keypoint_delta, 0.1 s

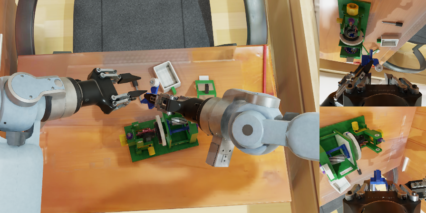R -14 944 328, -62 66 43, -76 -64 -12, 34. L -42 900 339, 69 63 35, -43 -2 90, 31. Camera 1099, 0 95 31, 100 0 0

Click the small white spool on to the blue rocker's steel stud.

R506495516482499478503507491 L500500500498500504502500496
